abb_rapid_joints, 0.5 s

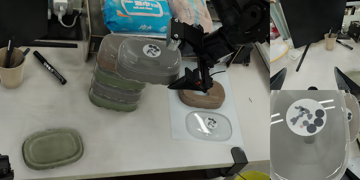R joints 18 103 106 -72 -26 -52, 364 -98 230, 14 51 -85, 97 -24 1, 83. L joints 1 2 1 -5 -6 2, 244 328 142, 98 12 -13, 12 -99 -4, 88. Camera -105 192 772, 59 -27 -76, -17 -96 21
T_ROB_R: MoveAbsJ [18.4,103.3,106.4,-71.5,-26.0,-52.4], vmax, fine, tool0;
T_ROB_R: g_MoveTo 83.5;
T_ROB_L: MoveAbsJ [0.7,1.5,0.9,-4.8,-6.2,2.3], vmax, fine, tool0;
T_ROB_L: g_MoveTo 87.8;

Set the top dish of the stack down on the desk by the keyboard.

T_ROB_R: MoveAbsJ [19.2,93.7,89.7,-67.7,-26.0,-57.9], vmax, fine, tool0;
T_ROB_R: g_MoveTo 72.4;
